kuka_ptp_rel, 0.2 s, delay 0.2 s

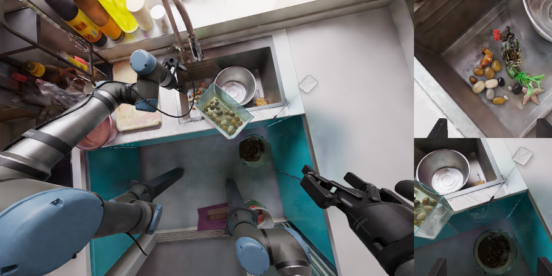R joints -72 -55 -112 -78 83 14, 376 -361 621, 47 0 -88, 3 -100 1, 88. L joints -88 -117 -99 -42 86 24, 669 175 282, 22 -8 -97, -38 -92 -1, 87. Camera 381 -103 945, 6 11 -99, 20 -98 -9

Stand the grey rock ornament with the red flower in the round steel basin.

L: PTP_REL {A1 0.11, A2 0.04, A3 0.14, A4 -0.25, A5 -0.05, A6 0.00}
